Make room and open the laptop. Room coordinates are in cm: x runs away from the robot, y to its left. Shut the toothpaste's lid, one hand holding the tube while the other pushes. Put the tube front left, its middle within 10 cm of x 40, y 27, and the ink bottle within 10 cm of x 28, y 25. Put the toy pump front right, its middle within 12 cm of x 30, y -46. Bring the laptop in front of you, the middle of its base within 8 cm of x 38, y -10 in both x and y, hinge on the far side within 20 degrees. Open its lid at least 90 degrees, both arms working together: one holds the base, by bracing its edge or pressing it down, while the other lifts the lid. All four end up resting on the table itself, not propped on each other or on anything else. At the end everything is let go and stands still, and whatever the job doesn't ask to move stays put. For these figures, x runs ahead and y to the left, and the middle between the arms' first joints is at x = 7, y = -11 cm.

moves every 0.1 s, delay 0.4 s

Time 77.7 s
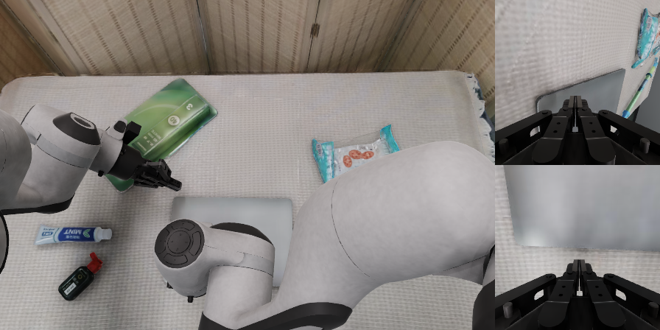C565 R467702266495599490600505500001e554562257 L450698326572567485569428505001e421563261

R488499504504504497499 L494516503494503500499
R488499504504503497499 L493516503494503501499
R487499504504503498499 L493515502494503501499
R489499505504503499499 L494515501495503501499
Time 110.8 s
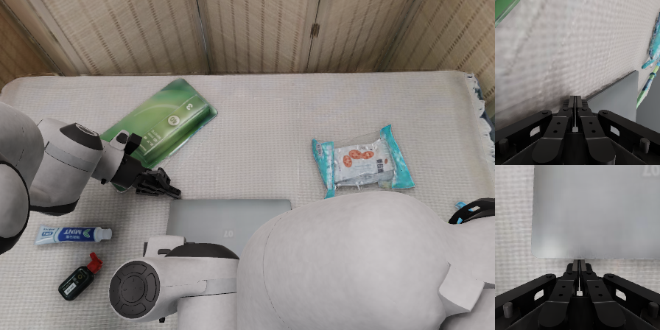C565 R459699267498600509600502501001e541557246 L447711325575564481566425509001e418572271

R504495514508501497499 L501500494498502499499
R505492516510501497499 L501500492498502499499
R506487519511501497499 L501500492498502499499
R506482521511501498499 L501500492498502499499
R507476523512501498499 L501500492498502499499
R508471525514501498499 L501500492498502499499
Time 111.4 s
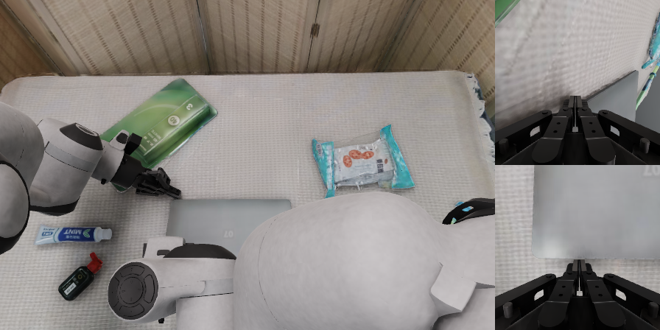C565 R458700267499600509600501501001e540557246 L447711325575564481566425509001e418572271

R510466527514501498499 L501500492498502499499
R512465528515500498499 L501500492498502499499
R516467530518500497499e469490383 L501500492498502499499
R521470527521500495499 L501500493498502499499
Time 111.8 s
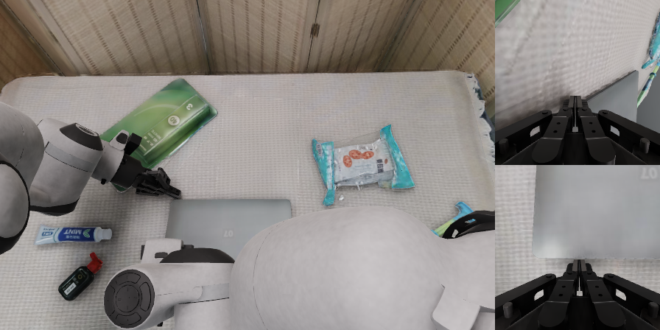C565 R458698267499599513600501500001e539555241 L447711325575564481566425509001e418572271

R520470524521500496499 L502501495
R517471521519500496499 L502501497
R517474523517500497499 L502502498
R517477525516501497499 L502502499
